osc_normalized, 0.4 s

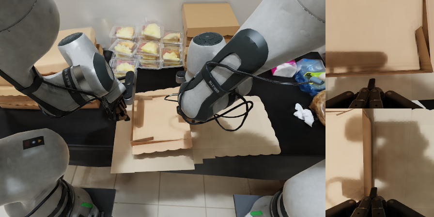R 314 -77 85, 0 1 -100, 10 -99 -1, 0. L 317 173 84, -3 -24 -97, -100 -6 4, 0. Camera -101 -5 724, 59 5 -81, 5 -100 -3

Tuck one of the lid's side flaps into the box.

[0.000, 0.000, 0.000, 0.000, 0.000, 0.000, 1.00, 0.169, -0.094, 0.149, 0.006, 0.096, -0.455, 1.00]
